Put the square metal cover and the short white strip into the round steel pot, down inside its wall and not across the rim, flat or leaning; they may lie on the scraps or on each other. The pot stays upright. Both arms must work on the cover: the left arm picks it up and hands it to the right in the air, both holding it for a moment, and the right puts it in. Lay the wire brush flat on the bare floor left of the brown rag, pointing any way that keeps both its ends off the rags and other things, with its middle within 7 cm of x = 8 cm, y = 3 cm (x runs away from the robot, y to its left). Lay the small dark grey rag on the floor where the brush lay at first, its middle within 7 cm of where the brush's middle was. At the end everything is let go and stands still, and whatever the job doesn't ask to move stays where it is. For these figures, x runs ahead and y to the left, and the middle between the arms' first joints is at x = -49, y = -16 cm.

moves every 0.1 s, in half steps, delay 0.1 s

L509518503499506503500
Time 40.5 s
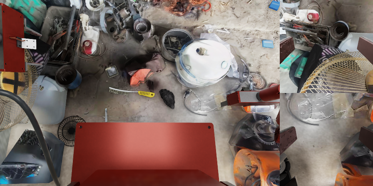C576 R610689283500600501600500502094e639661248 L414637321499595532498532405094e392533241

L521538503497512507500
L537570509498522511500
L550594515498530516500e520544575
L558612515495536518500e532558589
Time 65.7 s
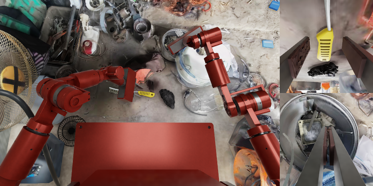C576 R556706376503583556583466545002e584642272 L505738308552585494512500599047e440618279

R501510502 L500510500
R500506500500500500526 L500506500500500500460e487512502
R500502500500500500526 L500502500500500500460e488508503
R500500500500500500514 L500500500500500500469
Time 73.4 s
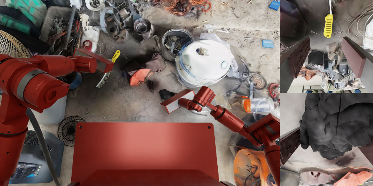C576 R544739301481593532414500450071e620670248 L459707347523585548410500544046e438581278

R505448492
R506434491
R506446494
R504464495
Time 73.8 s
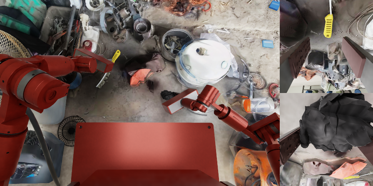C576 R545729299481593532414500450071e621669250 L458707347523585548410500544046e438581278

R503482498
R501494502
hold
hold
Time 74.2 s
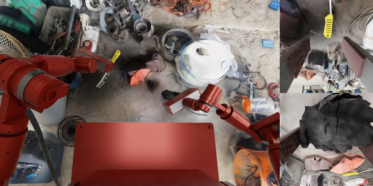C576 R546725298481593532414500450071e621668251 L459707347523585548410500544046e438581278

R481498500
R463498498498498501500
R430498495498494504500
R407498496496494505500
R384496494494492506500
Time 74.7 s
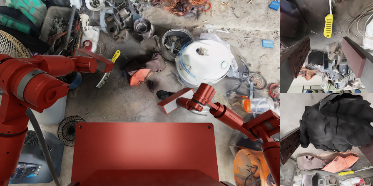C576 R536725298479593531415498448071e613668253 L459707347523585548410500544046e438581278

R375496495495492508500
R371496493497492507500
R371496493496492505500
R380496492494492506500
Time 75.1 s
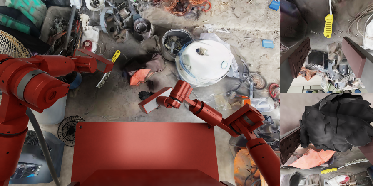C576 R510725297474593526417492444071e594665256 L459707347523585548410500544046e438581278

R390498493494492506500
R421520496496494505500
R448536498
R473548506
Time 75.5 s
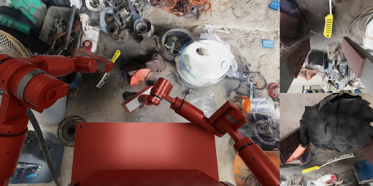C576 R491727297469593522420488441071e577661256 L459707347523585548410500544046e438581278

R478546514
R487540513
R491532508
R495518503
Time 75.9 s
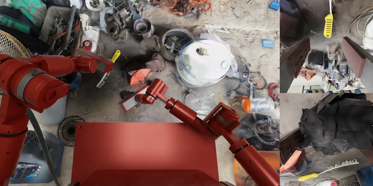C576 R487736300469592522420488441070e572660254 L459707347523585548410500544046e438581278

R499506498
hold
hold
R499500498498498501527
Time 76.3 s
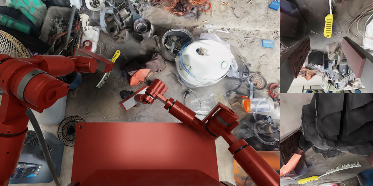C576 R487738300470593522420488441068e571660254 L459707347523585548410500544046e438581278

R499500498498498501527
R499500498500500500514
hold
hold
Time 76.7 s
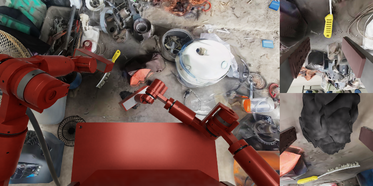C576 R487738300469593522421488440095e571660254 L459707347523585548410500544046e438581278

hold
R505486497
R510470493
R523446492
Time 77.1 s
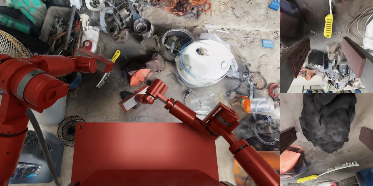C576 R487735299469593522421487440095e573660254 L459707347523585548410500544046e438581278

R534426490
R554416503
R568412513
R566424517
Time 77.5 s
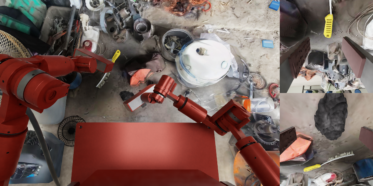C576 R496720298469593521421487440095e581660259 L459707347523585548410500544046e438581278

R558434515
R541454512
R527470509
R512486504
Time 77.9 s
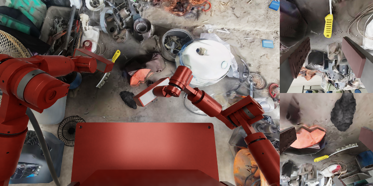C576 R506708301469593522421488440095e590658263 L459707347523585548410500544046e438581278

R504496502
hold
hold
hold
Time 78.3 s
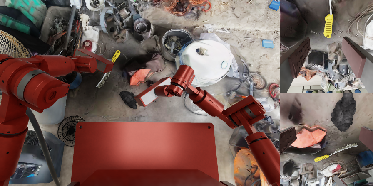C576 R507707301469593522421488440095e591657264 L459707347523585548410500544046e438581278

hold
hold
hold
hold
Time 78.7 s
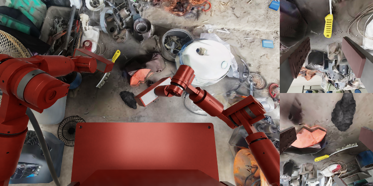C576 R507707301469593522421488440095e591657264 L459707347523585548410500544046e438581278

hold
hold
hold
hold
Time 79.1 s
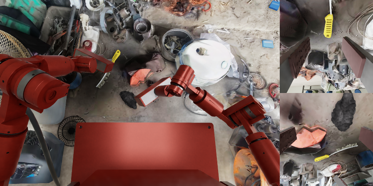C576 R507707301469593522421488440095e591657264 L459707347523585548410500544046e438581278

hold
hold
hold
hold
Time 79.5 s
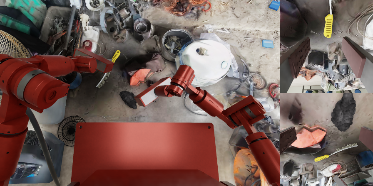C576 R507707301469593522421488440095e591657264 L459707347523585548410500544046e438581278

done
